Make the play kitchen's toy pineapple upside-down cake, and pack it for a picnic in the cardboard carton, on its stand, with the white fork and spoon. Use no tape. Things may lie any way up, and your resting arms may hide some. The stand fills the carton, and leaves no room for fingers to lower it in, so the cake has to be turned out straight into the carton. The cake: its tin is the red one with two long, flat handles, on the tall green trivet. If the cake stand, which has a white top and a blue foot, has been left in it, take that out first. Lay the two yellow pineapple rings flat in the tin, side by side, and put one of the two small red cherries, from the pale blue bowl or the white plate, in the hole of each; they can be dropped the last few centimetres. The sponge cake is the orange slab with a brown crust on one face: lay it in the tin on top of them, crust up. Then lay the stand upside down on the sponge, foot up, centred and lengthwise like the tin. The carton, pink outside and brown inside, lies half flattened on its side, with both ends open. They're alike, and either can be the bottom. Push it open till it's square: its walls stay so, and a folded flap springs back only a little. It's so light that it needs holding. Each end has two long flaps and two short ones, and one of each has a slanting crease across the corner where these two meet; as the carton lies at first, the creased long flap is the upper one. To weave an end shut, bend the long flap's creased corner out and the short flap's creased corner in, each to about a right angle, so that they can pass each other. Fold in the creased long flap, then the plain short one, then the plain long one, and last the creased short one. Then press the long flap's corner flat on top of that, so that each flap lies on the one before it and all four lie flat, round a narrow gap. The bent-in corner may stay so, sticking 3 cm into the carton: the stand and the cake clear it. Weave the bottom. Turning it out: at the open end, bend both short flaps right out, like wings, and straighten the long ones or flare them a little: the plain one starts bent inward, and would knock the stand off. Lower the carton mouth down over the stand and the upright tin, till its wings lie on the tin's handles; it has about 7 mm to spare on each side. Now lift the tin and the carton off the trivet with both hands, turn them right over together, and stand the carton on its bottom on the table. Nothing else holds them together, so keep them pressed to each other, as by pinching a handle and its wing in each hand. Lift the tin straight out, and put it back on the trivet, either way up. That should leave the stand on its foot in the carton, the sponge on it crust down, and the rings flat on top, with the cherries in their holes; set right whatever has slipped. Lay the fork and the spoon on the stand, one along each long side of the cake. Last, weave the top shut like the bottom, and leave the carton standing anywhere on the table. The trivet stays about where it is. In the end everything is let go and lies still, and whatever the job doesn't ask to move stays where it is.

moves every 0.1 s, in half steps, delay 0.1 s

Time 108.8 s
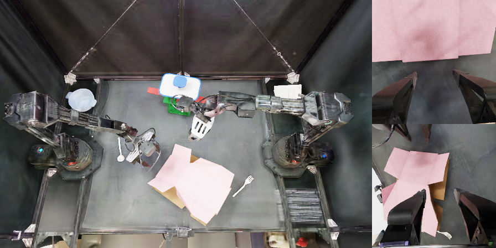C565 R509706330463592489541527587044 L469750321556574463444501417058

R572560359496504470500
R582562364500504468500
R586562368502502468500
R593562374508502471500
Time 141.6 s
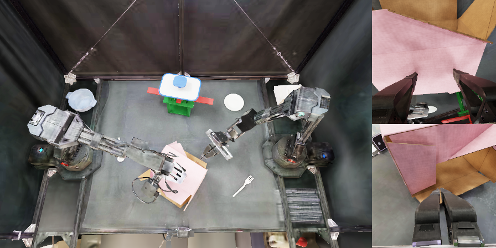C565 R518744323424539447443500582000 L488724307511598513418502557058

R498538558500502494500 L493514508
R488536551502502496500 L493514508
R489526539 L493514508
R485522517 L493514508
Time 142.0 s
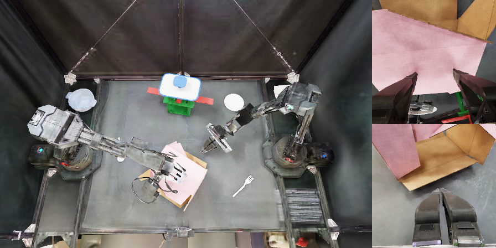C565 R519751332425542449444502583000 L488724307511598513418502557058

R480518505 L493514508
R478516496 L493514508
R480512493 L493514508
R484512493 L493514508
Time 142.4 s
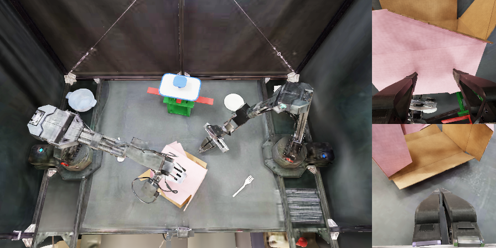C565 R516754333425543449444501583000 L488724307511598513418502557058

R488508495 L493514508
R490508497 L493514508
R492512495 L493514508
R492514495 L493514508
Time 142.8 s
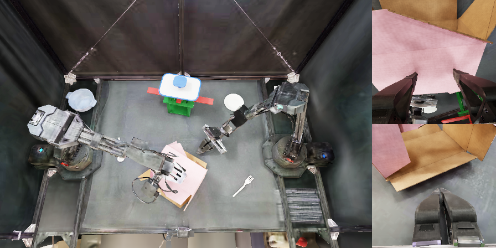C565 R515756332425543449444501583000 L488724307511598513418502557058

R494508498 L493514508
R494502498 L493514508
R496500500 L493514508
L493514508
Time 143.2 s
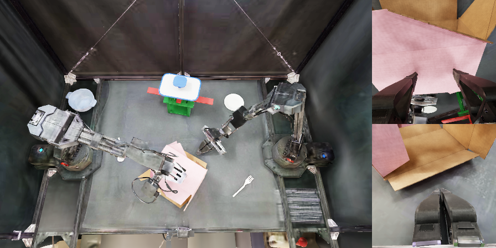C565 R514757331425543449444501583000 L488724307511598513418502557058

L493514508
L493514508
L493514510
L493514508
L493514508
L493514508
L493514508
R495500490 L493514508
R487502481 L493514508
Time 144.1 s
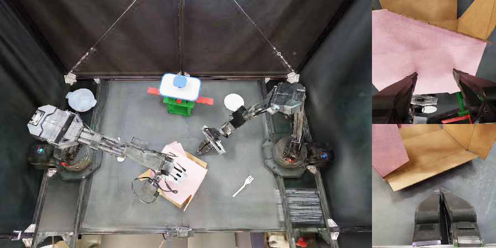C565 R514757331425542449444501583000 L488724307511598513418502557058

R482500473 L493514508
R480500470 L493514508
R480490470 L493514508
R480482474 L493514508
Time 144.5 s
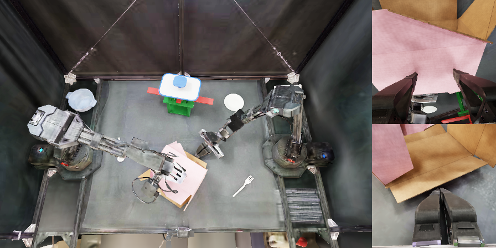C565 R511757326426542448443501582000 L488724307511598513418502557058

R480472474 L493514508
R480462472 L493514510
R478462472 L493514508
R478468472 L493514508
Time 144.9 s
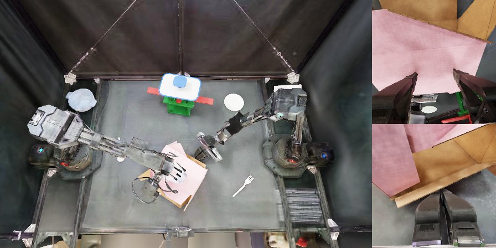C565 R508754322426543449443501582000 L488724307511598513418502557058

R478474474 L493514508
R478478476 L493514510
R480480476 L493514510
R482482475 L493514508
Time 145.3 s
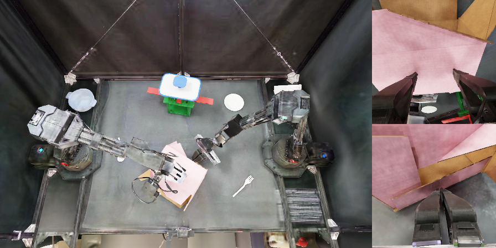C565 R506753318426544449444501583000 L488724307511598513418502557058

R486482479 L493514508
R487484485 L495514510
R494482494 L495514510
R500482502 L495514510
